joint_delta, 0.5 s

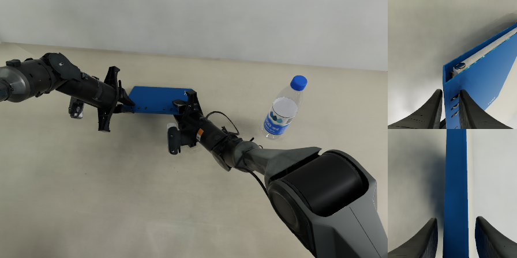R joints 32 131 -70 -13 -38 -67, 469 44 66, 71 62 -35, 42 3 91, 33. L joints -6 116 -79 -36 43 -68, 447 173 88, 28 -43 -86, 95 1 30, 15. Camera 87 -39 622, 50 5 -86, 10 -100 0

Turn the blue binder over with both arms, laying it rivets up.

R500503494498513512467 L500500500500500500485
